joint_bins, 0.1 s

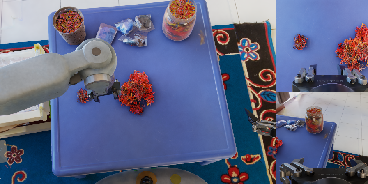R joints -110 77 72 135 18 -33 -39, 302 -334 191, 78 22 -58, 26 -97 -1, 104. L joints -16 -53 66 -104 -159 15 -78, 384 94 85, -1 1 -100, 7 -100 -1, 46. Camera 117 26 994, 29 -3 -96, -11 -99 0

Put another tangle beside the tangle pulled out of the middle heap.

128 128 128 128 128 128 128 255 126 120 127 126 125 122 122 126
